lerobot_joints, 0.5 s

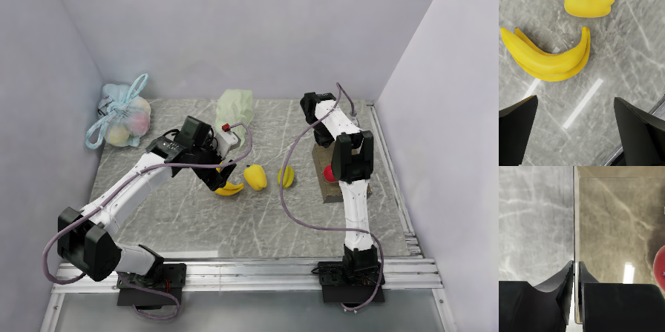R joints 11 142 125 -78 39 98, 473 -301 54, 5 -63 -77, -100 -8 -1, 5. L joints -31 78 70 -47 14 18, 265 113 193, 34 -49 -80, -81 -59 1, 86. Camera -176 36 950, 52 -3 -85, -2 -100 2
{"right_j1.pos": 10.6, "right_j2.pos": 142.1, "right_j3.pos": 125.0, "right_j4.pos": -77.6, "right_j5.pos": 39.1, "right_j6.pos": 97.7, "right_grip.pos": 6, "left_j1.pos": -30.9, "left_j2.pos": 78.1, "left_j3.pos": 69.5, "left_j4.pos": -47.0, "left_j5.pos": 14.1, "left_j6.pos": 18.5, "left_grip.pos": 100}

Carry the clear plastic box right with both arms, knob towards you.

{"right_j1.pos": 10.0, "right_j2.pos": 143.0, "right_j3.pos": 123.9, "right_j4.pos": -80.2, "right_j5.pos": 40.9, "right_j6.pos": 102.2, "right_grip.pos": 32, "left_j1.pos": -30.9, "left_j2.pos": 78.1, "left_j3.pos": 69.5, "left_j4.pos": -46.8, "left_j5.pos": 13.8, "left_j6.pos": 18.4, "left_grip.pos": 100}
